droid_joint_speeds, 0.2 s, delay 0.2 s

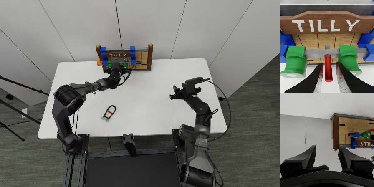R joints -21 36 -21 53 37 -65, 233 -280 239, 85 19 -49, -22 97 0, 46. L joints -44 112 -68 93 33 -118, 448 60 169, 86 -5 -51, -4 -100 2, 22. Camera -171 -48 936, 47 -2 -88, -5 -100 0

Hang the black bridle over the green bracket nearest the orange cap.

[0.00, 0.00, 0.00, 0.00, 0.00, 0.00, 0.54, -0.12, -0.19, 0.14, -0.19, 0.09, 0.12, 0.80]
